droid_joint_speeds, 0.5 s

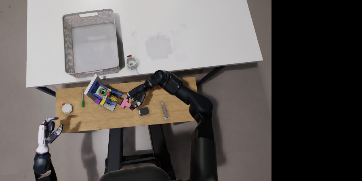R joints -59 -26 64 29 35 3 59, 343 -19 83, -83 56 6, 48 76 -43, 8, tips -54 95 158, -58 127 169, -48 91 112, -66 101 104, -85 106 97. L joints 14 33 16 -16 -28 -10 -17, 321 307 183, 40 -91 8, 85 40 35, 26, tips -5 95 162, -6 148 169, 13 109 112, 26 107 111, 47 108 113. Camera 208 -24 1061, 22 -3 -97, -16 -99 -1

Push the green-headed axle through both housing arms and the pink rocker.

[-0.02, -0.01, 0.05, -0.01, 0.04, -0.02, -0.03, 1.00, 0.000, 0.000, 0.000, 0.000, 0.000, 0.000, 0.000, 0.000, 0.000, 0.000, 0.000, 0.000, 0.000, 0.000, 0.000, 0.00, 0.00, 0.00, 0.00, 0.00, 0.00, 0.00, 0.66, 0.000, 0.000, 0.000, 0.000, 0.000, 0.000, 0.000, 0.000, 0.000, 0.000, 0.000, 0.000, 0.000, 0.000, 0.000]
